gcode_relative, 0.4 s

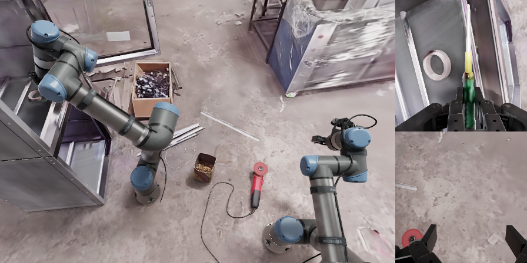R 379 -443 424, 48 -1 -88, -1 -100 1, 88. L 67 736 682, -10 44 -89, 19 -87 -46, 18. Camera -365 -62 1357, 54 19 -82, 33 -94 0

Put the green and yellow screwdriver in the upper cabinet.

T2 G91 G1 X-98.2 Y14.5 Z4.6 A-2.7 B-4.5 C19.0 S0.0
